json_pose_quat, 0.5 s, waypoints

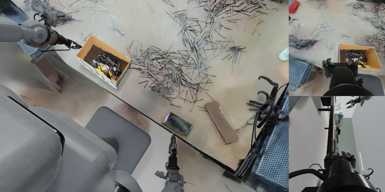R 286 -313 29, 87 50 -1, 1 0 100, 35. L 400 428 187, 38 -1 -92, 8 -100 4, 88. Camera 171 -185 1155, 19 12 -97, 54 -84 0
{"right": {"position": [0.286, -0.313, 0.029], "rotation": [0.352, 0.357, 0.613, 0.610], "gripper": 0.035}, "left": {"position": [0.400, 0.428, 0.187], "rotation": [0.013, 0.979, 0.046, 0.196], "gripper": 0.088}}

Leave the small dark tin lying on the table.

{"right": {"position": [0.256, -0.313, 0.076], "rotation": [0.355, 0.353, 0.613, 0.612], "gripper": 0.088}, "left": {"position": [0.400, 0.426, 0.192], "rotation": [0.015, 0.979, 0.045, 0.199]}}
